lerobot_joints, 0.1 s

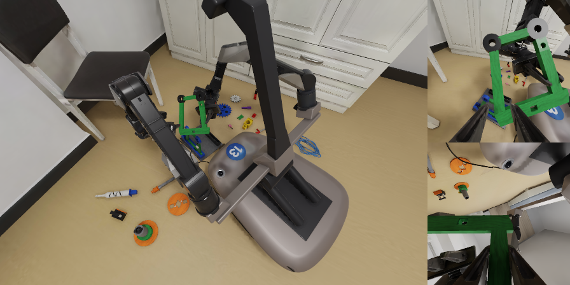R joints 39 140 -86 2 73 122, 227 83 398, -53 85 2, -78 -50 38, 24. L joints -2 106 -39 -23 -50 55, 317 187 386, 14 -79 -60, -93 -31 19, 34. Camera -182 429 1061, 38 -38 -85, -71 -71 0
{"right_j1.pos": 39.1, "right_j2.pos": 139.8, "right_j3.pos": -86.4, "right_j4.pos": 2.4, "right_j5.pos": 73.2, "right_j6.pos": 122.0, "right_grip.pos": 25, "left_j1.pos": -2.1, "left_j2.pos": 106.2, "left_j3.pos": -39.4, "left_j4.pos": -22.5, "left_j5.pos": -50.2, "left_j6.pos": 55.4, "left_grip.pos": 36}

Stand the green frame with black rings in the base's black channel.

{"right_j1.pos": 37.5, "right_j2.pos": 138.7, "right_j3.pos": -81.3, "right_j4.pos": -3.9, "right_j5.pos": 68.9, "right_j6.pos": 122.7, "right_grip.pos": 1, "left_j1.pos": 1.5, "left_j2.pos": 105.3, "left_j3.pos": -40.3, "left_j4.pos": -18.3, "left_j5.pos": -50.8, "left_j6.pos": 57.2, "left_grip.pos": 36}
